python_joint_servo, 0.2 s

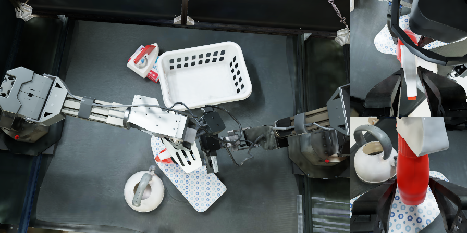R joints 4 10 51 -12 -43 4, -72 -14 95, -23 92 -33, 97 25 4, 45. L joints -8 28 -33 -1 95 -42, -78 -5 194, 0 0 -100, -84 -54 0, 20. Camera -211 -6 956, 28 1 -96, 8 -100 1
right.servo_j([0.072, 0.177, 0.891, -0.218, -0.754, 0.070])
right.gripper.move(0.045)
left.servo_j([-0.142, 0.488, -0.574, -0.011, 1.658, -0.736])
left.gripper.move(0.020)

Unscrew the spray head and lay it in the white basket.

right.servo_j([0.068, 0.177, 0.890, -0.215, -0.756, 0.070])
right.gripper.move(0.000)
left.servo_j([-0.131, 0.479, -0.565, -0.010, 1.656, -1.264])
left.gripper.move(0.000)
